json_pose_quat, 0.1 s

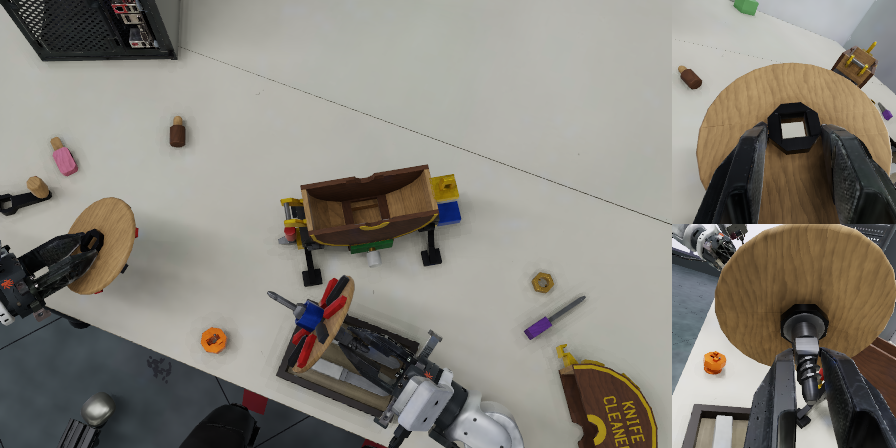R 228 -8 138, 19 98 9, 92 -21 34, 12. L 213 310 132, 84 -53 -16, -42 -79 44, 31. Camera 105 -38 942, 28 11 -95, 37 -93 0
{"right": {"position": [0.228, -0.008, 0.138], "rotation": [0.364, -0.440, -0.512, -0.641], "gripper": 0.012}, "left": {"position": [0.213, 0.310, 0.132], "rotation": [0.319, 0.760, -0.036, 0.565], "gripper": 0.031}}

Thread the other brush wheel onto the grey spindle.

{"right": {"position": [0.237, 0.012, 0.153], "rotation": [0.318, -0.389, -0.545, -0.671], "gripper": 0.000}, "left": {"position": [0.220, 0.267, 0.168], "rotation": [0.438, 0.682, -0.027, 0.585], "gripper": 0.000}}
